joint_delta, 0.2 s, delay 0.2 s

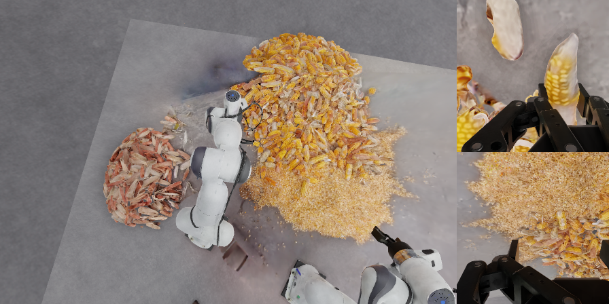R joints -2 -62 -7 -160 -3 125 -8, 348 -352 383, 45 0 -89, -1 100 0, 88. L joints 9 34 9 -113 -9 147 18, 581 499 18, 1 0 -100, -9 100 0, 34. Camera 136 268 1374, 19 11 -98, 50 -87 0

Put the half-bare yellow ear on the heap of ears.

L491456510490510463489466
